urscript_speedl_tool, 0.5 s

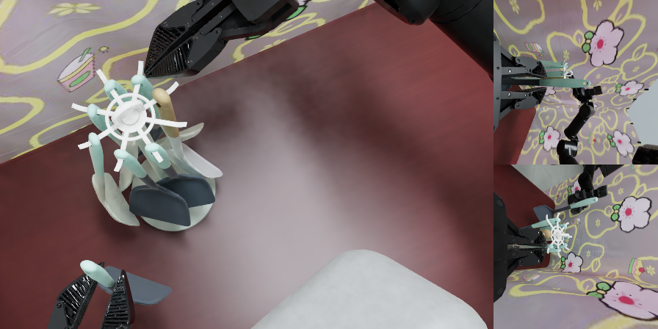R -98 616 237, -77 41 -49, -54 0 84, 0. L -141 639 20, 34 -8 94, 94 1 -34, 18. Camera 1017, 0 98 21, 100 0 0

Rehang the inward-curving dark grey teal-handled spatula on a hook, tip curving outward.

speedl(in_tool([0.018, -0.017, -0.066, 0.02, 0.04, -0.01]), a=5) # right
rq_move(214) # right
speedl(in_tool([0.000, 0.000, 0.000, 0.00, 0.00, 0.00]), a=5) # left
rq_move(255) # left
